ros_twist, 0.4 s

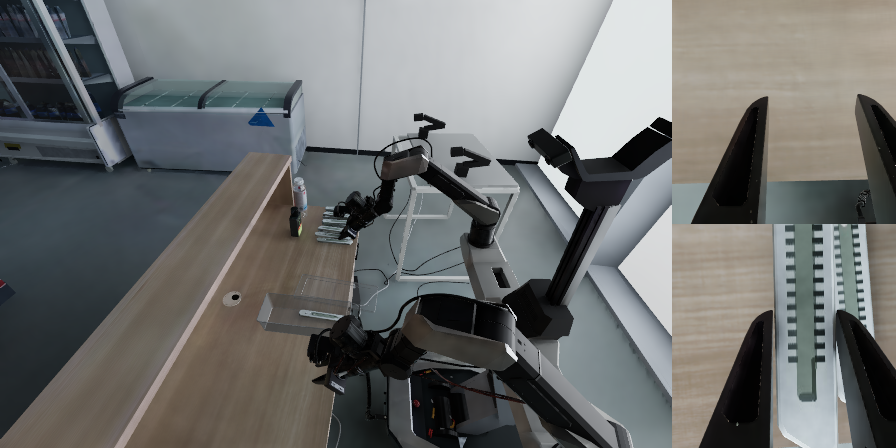R 498 -381 65, 63 -6 -77, -10 -99 -1, 23. L 500 204 136, 71 -5 -70, -6 -100 0, 33. Camera 422 538 864, 8 -78 -62, -99 -11 0

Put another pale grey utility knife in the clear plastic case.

right_twist: {linear: {x: 0.005, y: 0.142, z: 0.054}, angular: {x: 0.02, y: -0.01, z: 0.02}}
right_gripper: {position: 0.000}
left_twist: {linear: {x: 0.000, y: 0.000, z: 0.000}, angular: {x: 0.00, y: 0.00, z: 0.00}}
left_gripper: {position: 0.034}
